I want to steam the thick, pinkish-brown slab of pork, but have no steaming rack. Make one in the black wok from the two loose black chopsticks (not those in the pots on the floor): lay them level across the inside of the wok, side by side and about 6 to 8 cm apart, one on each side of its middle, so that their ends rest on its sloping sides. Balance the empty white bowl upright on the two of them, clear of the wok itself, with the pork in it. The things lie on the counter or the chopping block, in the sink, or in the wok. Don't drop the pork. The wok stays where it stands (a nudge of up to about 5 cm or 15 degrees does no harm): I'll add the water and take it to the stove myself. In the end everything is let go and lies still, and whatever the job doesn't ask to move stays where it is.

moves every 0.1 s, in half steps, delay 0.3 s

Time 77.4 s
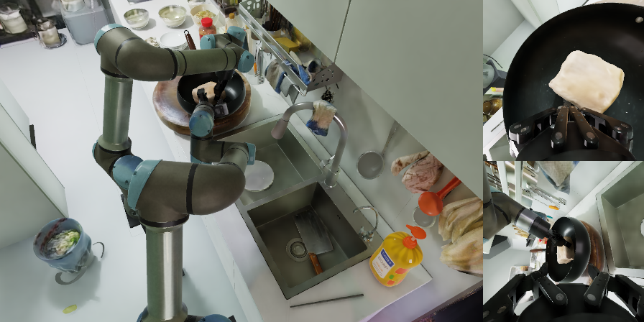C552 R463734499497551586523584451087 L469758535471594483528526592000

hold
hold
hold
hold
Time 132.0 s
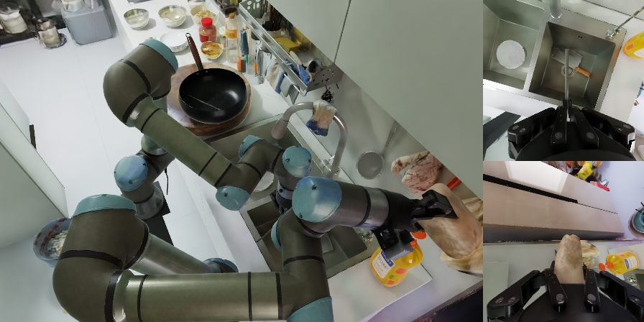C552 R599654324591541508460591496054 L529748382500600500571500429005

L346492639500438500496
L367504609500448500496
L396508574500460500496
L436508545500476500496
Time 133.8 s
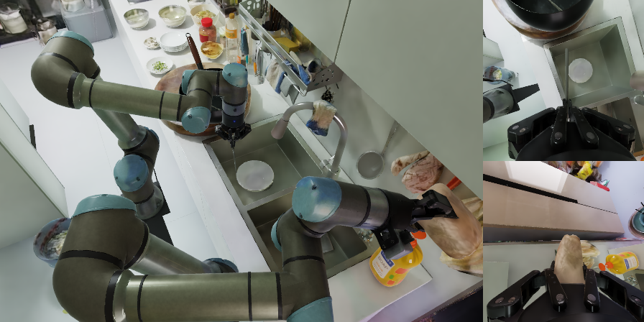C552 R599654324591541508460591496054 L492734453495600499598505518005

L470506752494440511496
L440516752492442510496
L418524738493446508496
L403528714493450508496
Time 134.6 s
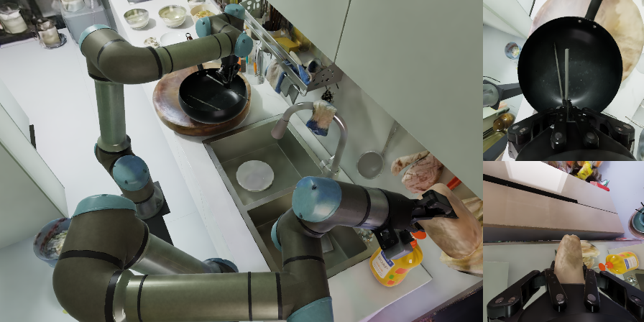C552 R599654324591541508460591496054 L480736532488598486564518575005

L493502508
hold
hold
hold
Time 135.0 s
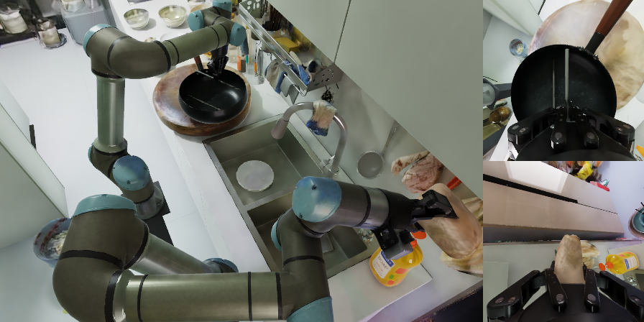C552 R599654324591541508460591496054 L470739546488598483555521581005

L501530503
L503598503
L500658500
L495646496
L496578494
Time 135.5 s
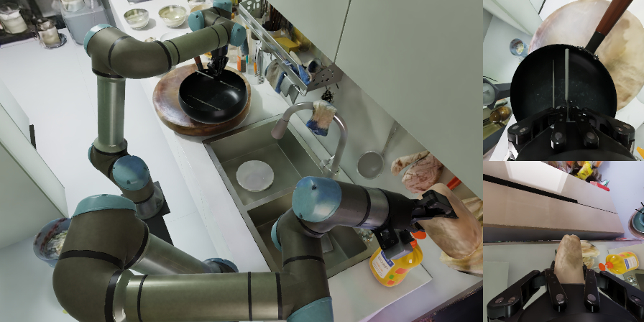C552 R599654324591541508460591496054 L470745546488598483555521581005

L499522497
hold
hold
hold
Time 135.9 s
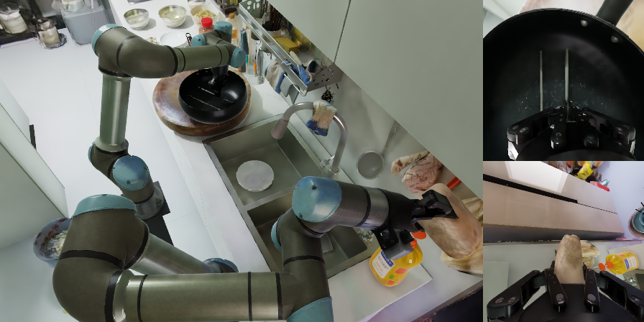C552 R599654324591541508460591496054 L470763546488598482554521581005

L500504500
L500506500
L500506500
L500506500
L500506500
L500506500
L500506500
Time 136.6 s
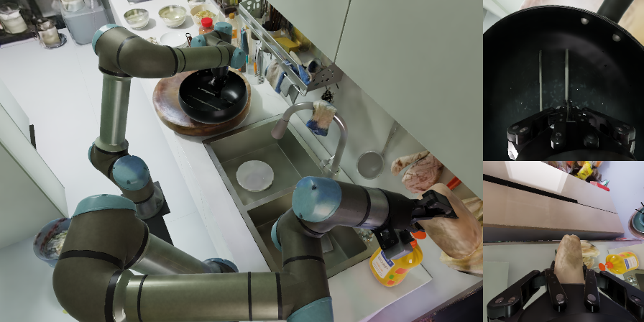C552 R599654324591541508460591496054 L470764546488598482554521581005

L500506500
L500506500
L500506500
L500506500
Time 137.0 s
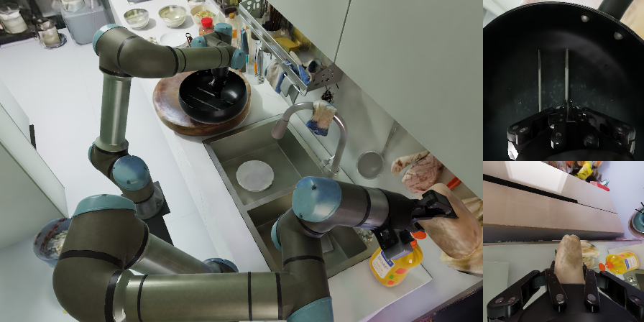C552 R599654324591541508460591496054 L470765546488598482554521581005

L500508500
L498508499500500500515
L499506497500500500515
L499506497500500500515
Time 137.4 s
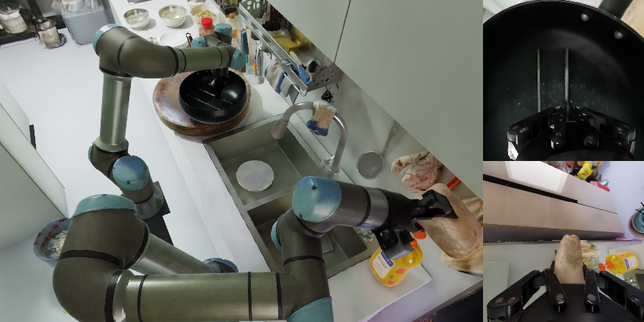C552 R599654324591541508460591496054 L470765546489598483555521581005

L500502500500500500505
hold
hold
hold
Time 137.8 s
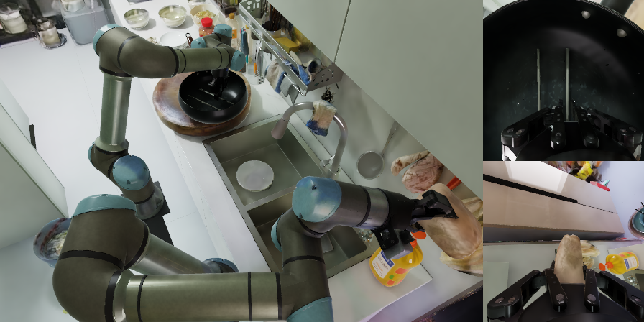C552 R599654324591541508460591496054 L470766546489598483554521581020

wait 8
L504464506
L510388514
L513314517
L507324511
L499404504
L497474501
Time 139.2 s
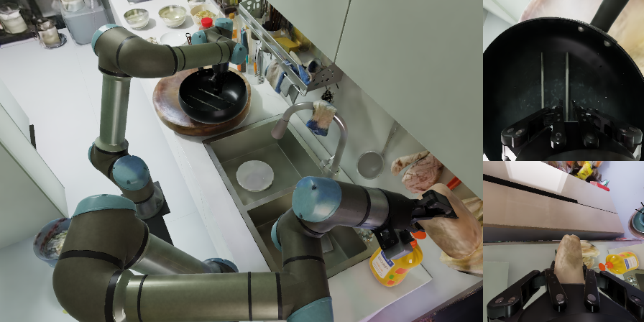C552 R599654324591541508460591496054 L471755547488598482554521581020

hold
hold
hold
L512500489501508498500
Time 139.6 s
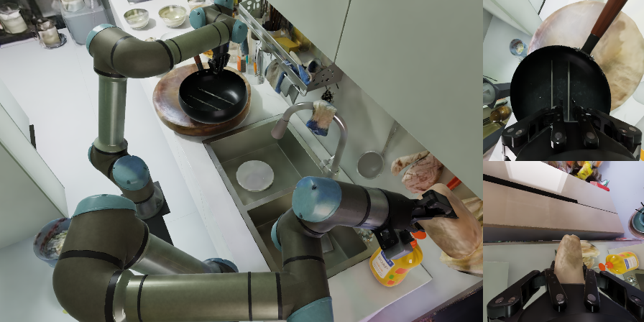C552 R599654324591541508460591496054 L471738548489598482555521581020

L547500455504528495500
L592504405506558487500
L621508358510584482500
L626512330509598480500
L614514317510600482500
L592516325510594482500
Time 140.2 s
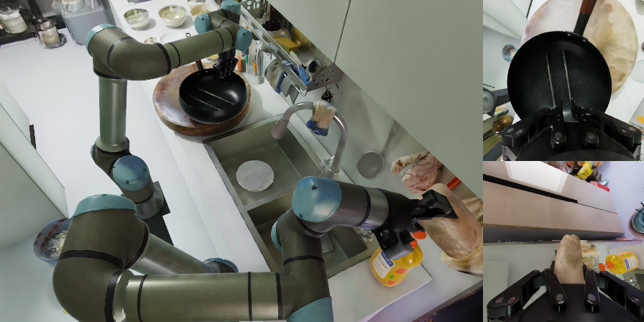C552 R599654324591541508460591496054 L485738534491599489578514562020

L564516351509578486500
L536510402506552489500
L515504457501524496500
L504502489501506498500
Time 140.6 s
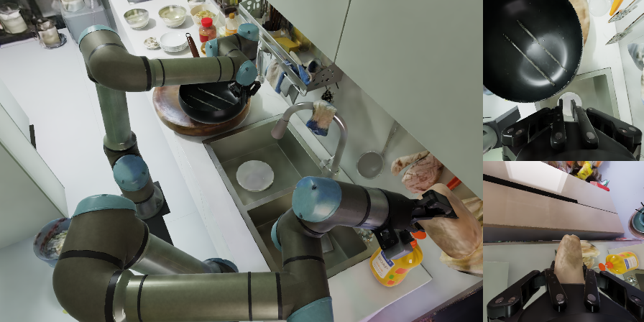C552 R599654324591541508460591496054 L501741505497600498599503514020

hold
hold
hold
hold
